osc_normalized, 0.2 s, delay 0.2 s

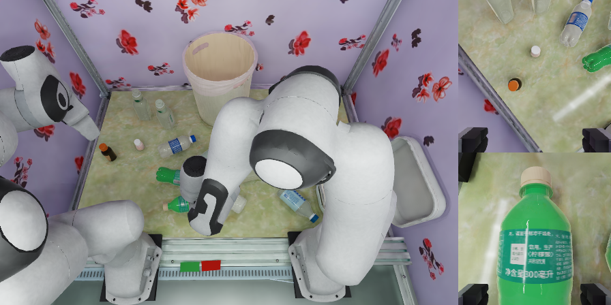R 168 115 43, -2 17 -99, 99 16 0, 75. L 329 434 285, -2 2 -100, -62 -78 0, 76. Camera -127 -27 938, 48 1 -87, -1 -100 -2

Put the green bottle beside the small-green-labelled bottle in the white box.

[-0.001, 0.001, 0.005, 0.000, 0.000, 0.000, -0.77, 0.000, 0.000, 0.000, 0.000, 0.000, 0.000, -0.94]
